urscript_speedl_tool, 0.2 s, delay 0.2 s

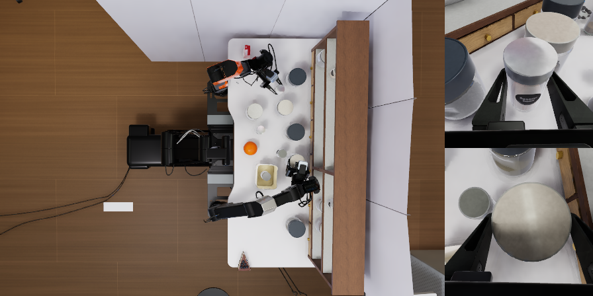R 380 1877 -118, 12 71 69, 98 0 -18, 76. L 293 1893 238, 69 28 -66, -69 -1 -73, 42. Camera 2001, 1 100 -3, 100 -1 0

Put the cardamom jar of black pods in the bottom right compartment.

speedl(in_tool([0.000, 0.000, 0.000, 0.00, 0.00, 0.00]), a=5) # right
rq_move(82) # right
speedl(in_tool([-0.004, 0.000, 0.000, 0.00, 0.00, 0.00]), a=5) # left
rq_move(180) # left
